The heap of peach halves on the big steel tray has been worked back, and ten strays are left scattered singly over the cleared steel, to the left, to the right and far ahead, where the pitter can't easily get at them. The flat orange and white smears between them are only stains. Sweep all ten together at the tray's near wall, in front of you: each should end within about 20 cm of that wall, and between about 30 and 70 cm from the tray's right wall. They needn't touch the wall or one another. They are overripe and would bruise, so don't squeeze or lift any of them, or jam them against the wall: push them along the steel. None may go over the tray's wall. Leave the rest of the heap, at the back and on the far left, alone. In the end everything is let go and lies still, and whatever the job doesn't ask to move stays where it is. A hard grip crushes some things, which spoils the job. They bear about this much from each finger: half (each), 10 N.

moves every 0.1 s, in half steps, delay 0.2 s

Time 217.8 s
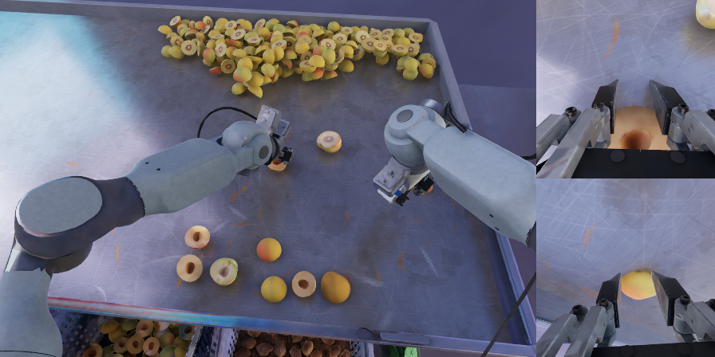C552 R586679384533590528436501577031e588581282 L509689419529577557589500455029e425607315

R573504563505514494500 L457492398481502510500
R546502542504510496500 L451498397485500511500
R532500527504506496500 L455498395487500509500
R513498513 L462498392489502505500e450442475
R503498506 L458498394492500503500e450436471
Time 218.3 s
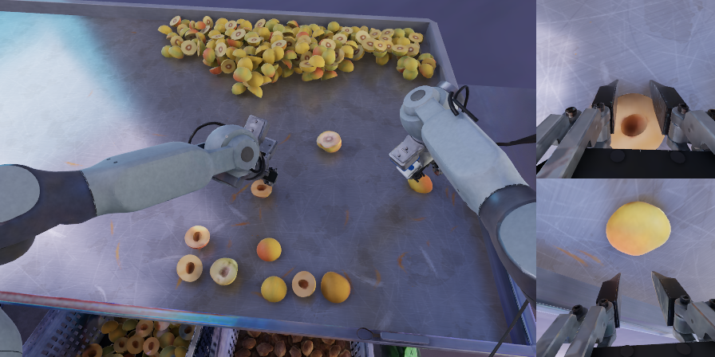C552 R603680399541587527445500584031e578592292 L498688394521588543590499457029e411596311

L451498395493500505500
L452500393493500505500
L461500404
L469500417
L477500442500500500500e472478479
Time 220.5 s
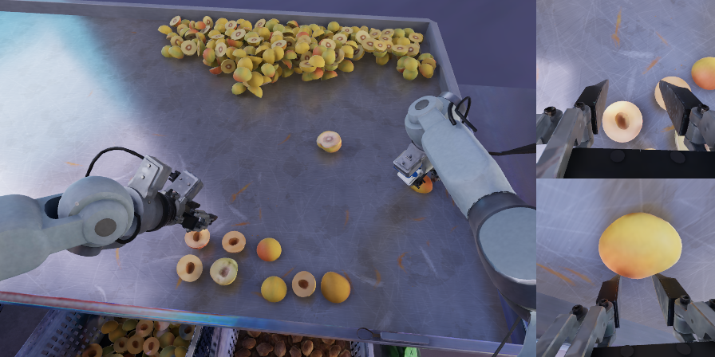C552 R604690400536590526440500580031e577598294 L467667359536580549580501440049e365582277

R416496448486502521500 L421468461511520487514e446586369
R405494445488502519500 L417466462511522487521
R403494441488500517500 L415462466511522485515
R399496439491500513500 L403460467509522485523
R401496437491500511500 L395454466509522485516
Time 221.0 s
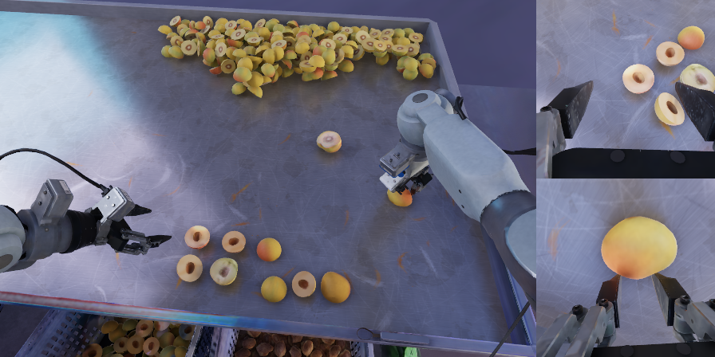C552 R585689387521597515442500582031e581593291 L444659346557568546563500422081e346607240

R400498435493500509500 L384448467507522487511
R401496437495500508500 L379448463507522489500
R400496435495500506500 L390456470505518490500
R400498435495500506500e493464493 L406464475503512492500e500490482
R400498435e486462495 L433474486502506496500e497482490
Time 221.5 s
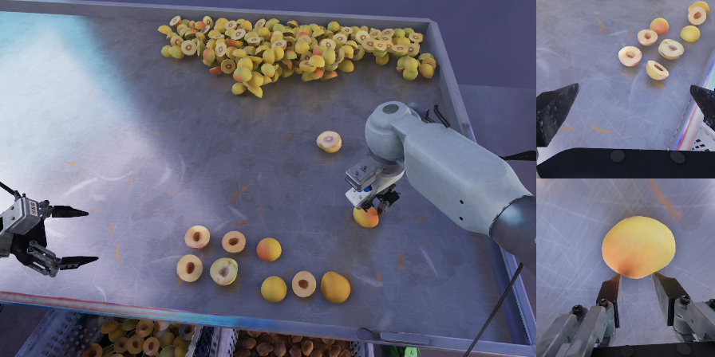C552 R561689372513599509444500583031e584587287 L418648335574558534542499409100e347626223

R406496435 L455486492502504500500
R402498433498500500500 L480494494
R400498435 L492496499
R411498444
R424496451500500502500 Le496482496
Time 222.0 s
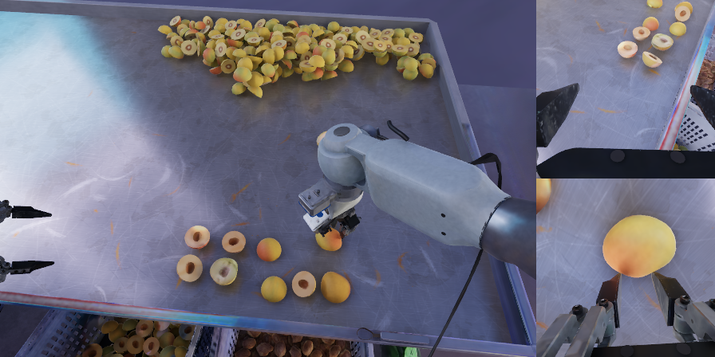C552 R537689357511599507446501584031e581580287 L406644331577556531537500407100e347625221

R449496465 Le496480496
R466498477e482480502
R485498491e486482501
R498496498
hold
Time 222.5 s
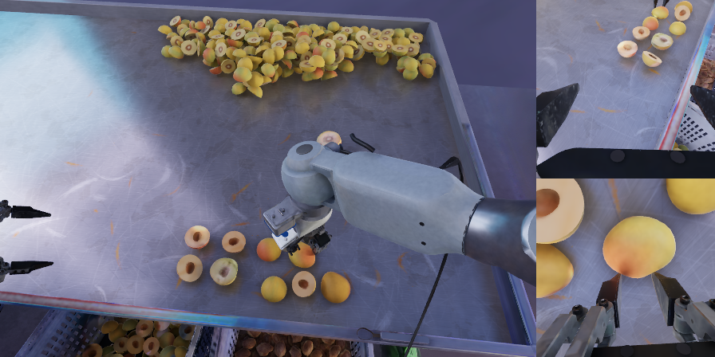C552 R523689348510599506446500584031e577578288 L406644331577556531537500407100e346623220

hold
hold
hold
hold
hold
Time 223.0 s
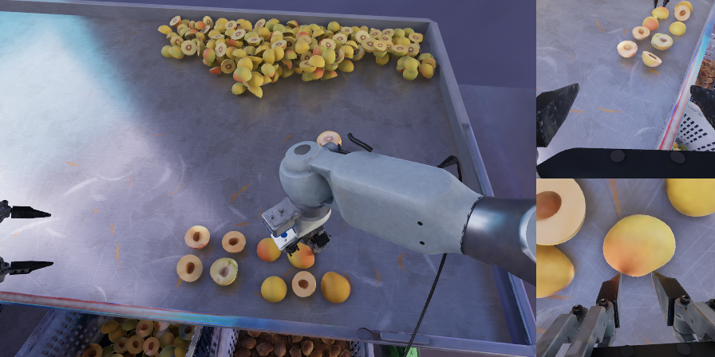C552 R523688348510599507445500584031e576576288 L406644331577556531537500407100e346623220

R510494505
R519488512
R526456518497512506500
R528428521493524513500
R529420557491548527500
R530432587488566539500e514516499
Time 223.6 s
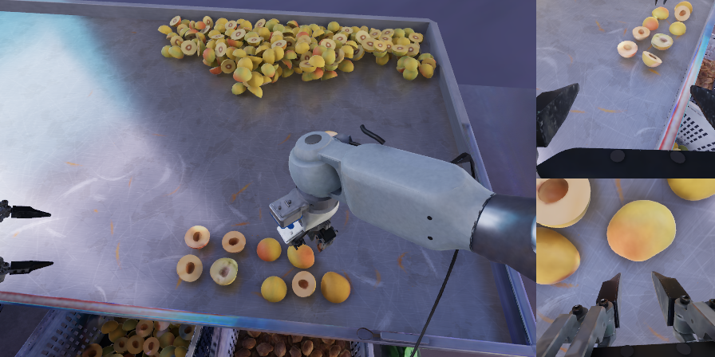C552 R526683349508600503450501587031e578576287 L406644331577556531537500407100e346623220

R532468613492576543500e511540511
R533498624498578542500
R527516619502580544500
R526514615506580543500
R522512606513576537500
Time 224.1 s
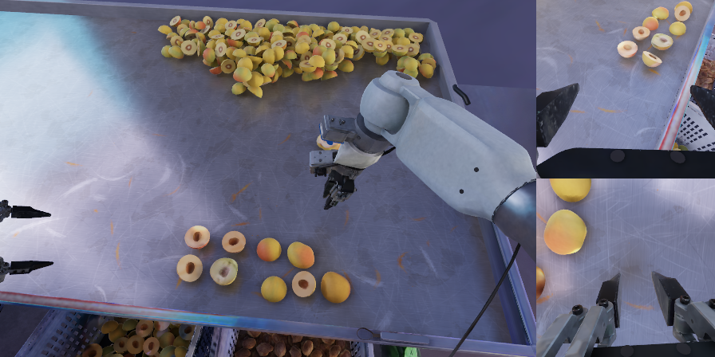C552 R531673372473596503508500600031e583583287 L406644331577556531537500407100e346623220

R515512596515570534500
R509512579516560528500
R506512569516554524500e530534483
R500510562516548520500e519524488
R509514559515546511500
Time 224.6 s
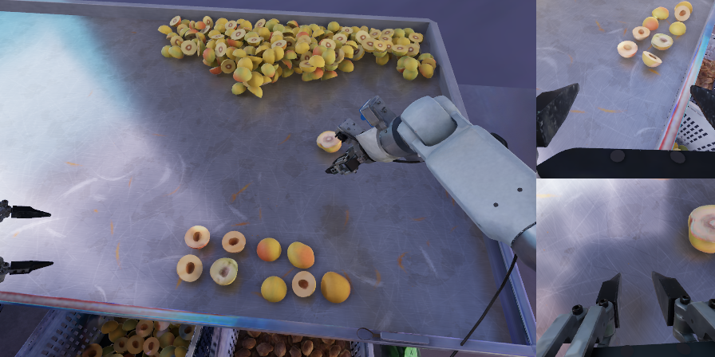C552 R536674398457582539567500575031e593599284 L406644331577556531537500407100e346623220

R506514563517548512500
R502512566519550512500
R501514576521552510500e472530526
R500514588521556510500e446526541
R506516587518552504500
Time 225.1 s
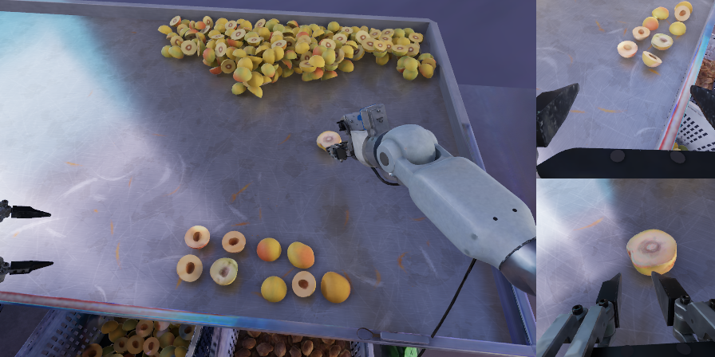C552 R539675417474568569593499536031e593608284 L406644331577556531537500407100e346623220

R510516583516548501500
R508512563512534501500
R506510541506520501500
R514504521502510500500e477498512
R507500507e491492505
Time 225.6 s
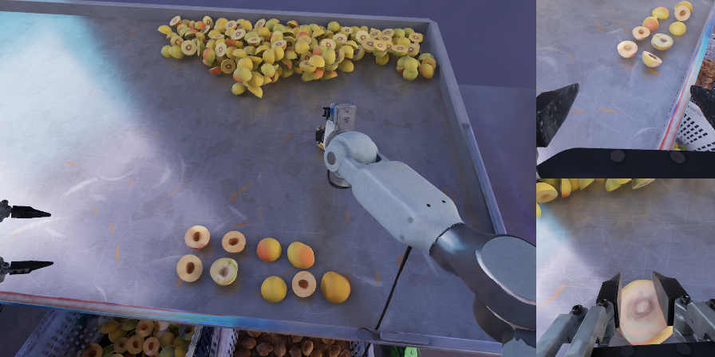C552 R539677436500557582600500500031e578615294 L406644331577556531537500407100e346623220

R504498502
hold
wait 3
R499506510
R500512518
R503526532
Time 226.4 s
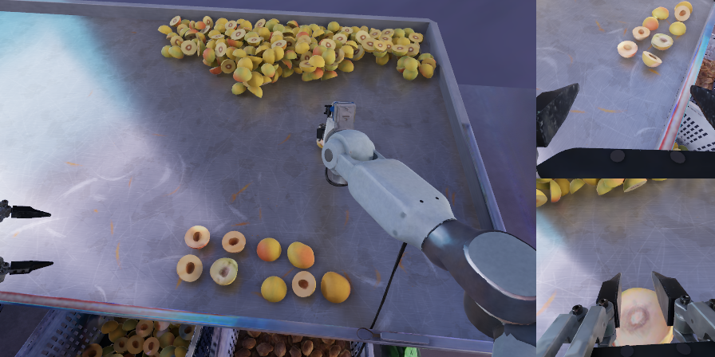C552 R541678438504556583600500495031e575615295 L406644331577556531537500407100e346623220

R508536543
R511534537
R517526530
R516520524
R510518519
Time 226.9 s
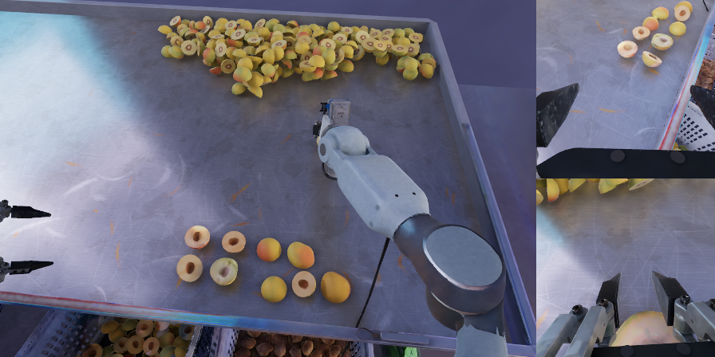C552 R540683447503556583600500496031e564619299 L406644331577556531537500407100e346623220

R509516495494502499500
R506512474488502499500
R501502462484500501500e533466495
R494494457482498502500e530458497
R497494442476498498500
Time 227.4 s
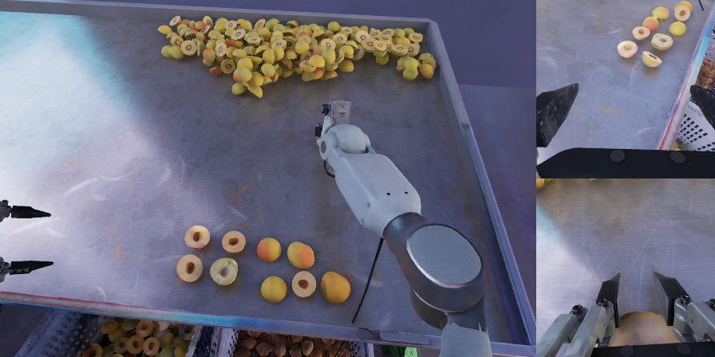C552 R541687446504561579600500495031e560620300 L406644331577556531537500407100e346623220

R497496427472500499500
R490492409472498501500
R487492396472498501500
R488494390476498502500
R482492390480496502500e557446469
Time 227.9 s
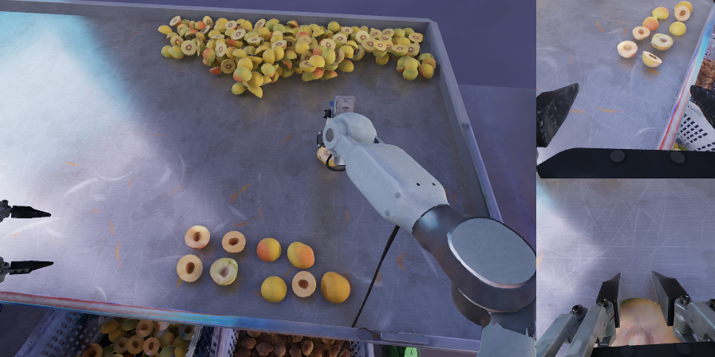C552 R541687431504576565600500494031e570611298 L406644331577556531537500407100e346623220

R484496386484496501500e557440465
R494496387486496497500
R493502383490496499500
R488500384492498499500
R487502382494498499500e551464452
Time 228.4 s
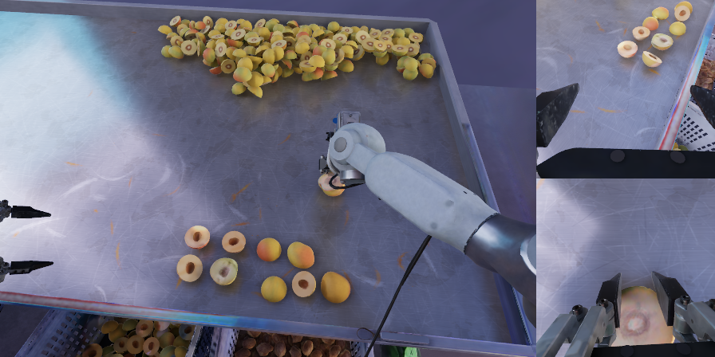C552 R540686401502586550600500495031e586600288 L406644331577556531537500407100e346623220

R485500382e547464452
R493500381
R491502381
R487504396
R490504411
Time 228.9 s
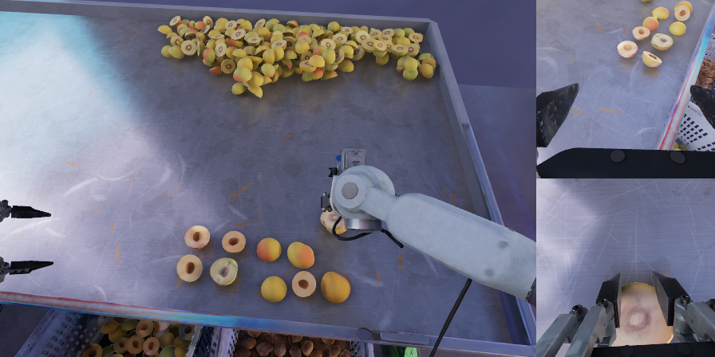C552 R539685373503587548600500494031e599594277 L406644331577556531537500407100e346623220

R494502437
R496502455
R498500480
R499500492
hold
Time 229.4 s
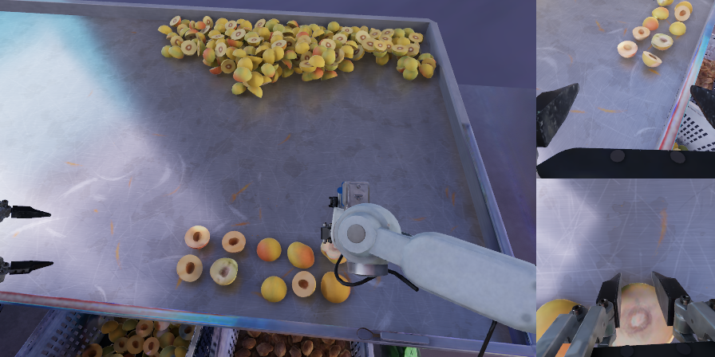C552 R537686357502588548600500495031e605593269 L406644331577556531537500407100e346623220

hold
R503496508
R502490518
R503464532
R502438542504500500500
R530410545512500499517
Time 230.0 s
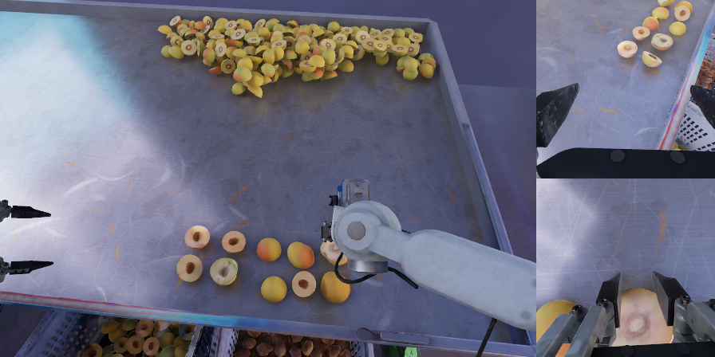C552 R537685357502588547600500495031e605593270 L406644331577556531537500407100e346623220

R555400535514500499517
R576398527516502499540
R580400523518500500540
R571418517516500499540
R559432513512500501530
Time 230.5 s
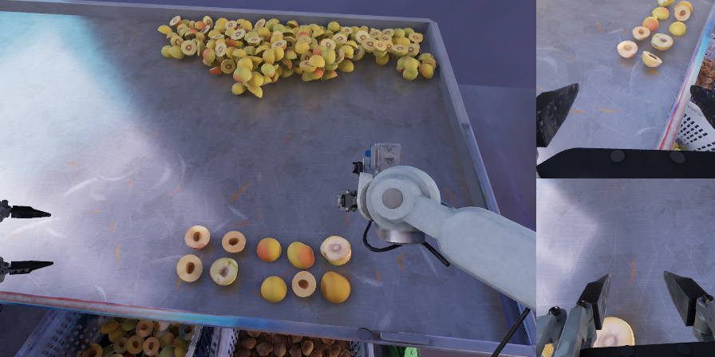C552 R549663366503583555600499496062e609588261 L406644331577556531537500407100e346623220

R537454507506500501518e509478467
R528466507506502501508e502472476
R514484503
R506496501
hold
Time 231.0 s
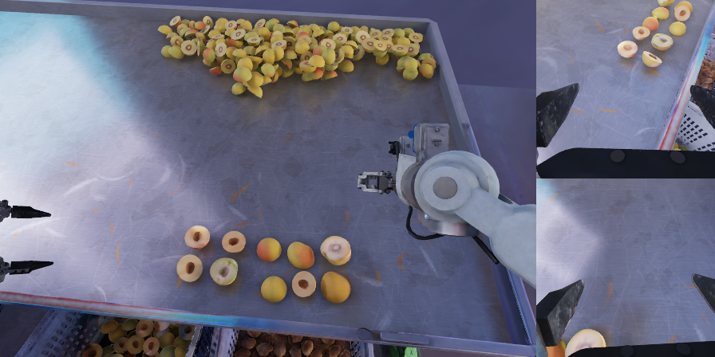C552 R560651369503579562600500495101e614585251 L406644331577556531537500407100e346623220

hold
hold
hold
hold
hold
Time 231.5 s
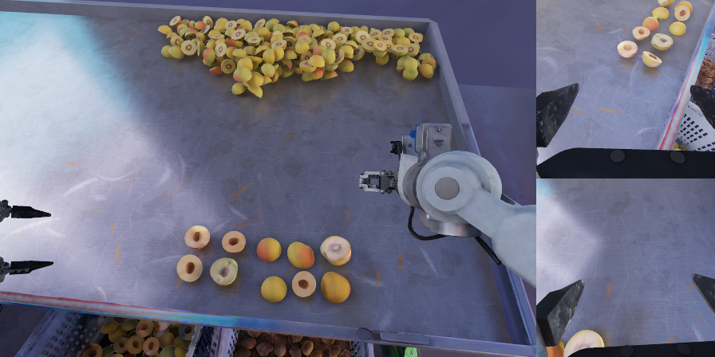C552 R560650369503578562600500495101e614584251 L406644331577556531537500407100e346623220

hold
hold
hold
hold
hold
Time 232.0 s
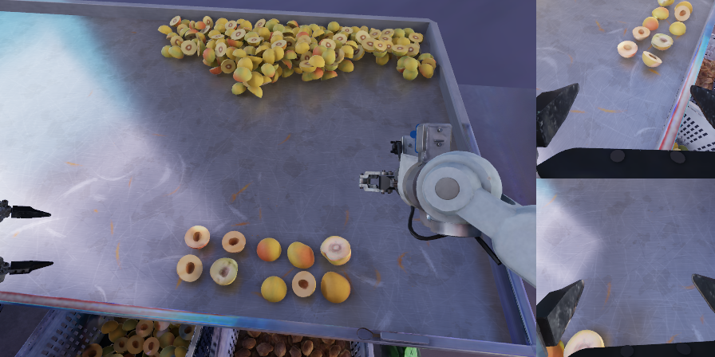C552 R560650369503578562600500495101e614584251 L406644331577556531537500407100e346623220

hold
hold
hold
hold
hold
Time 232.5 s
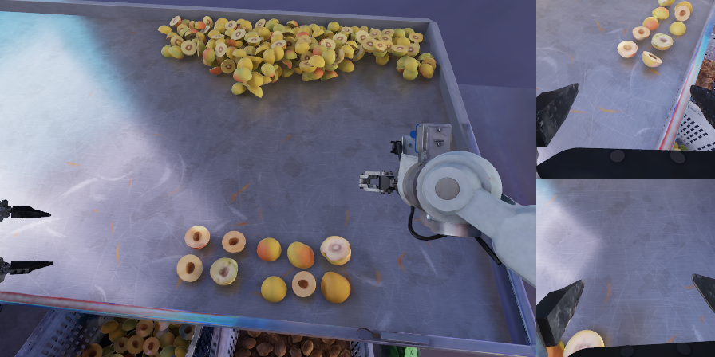C552 R560650369503578562600500495101e614584251 L406644331577556531537500407100e346623220

done
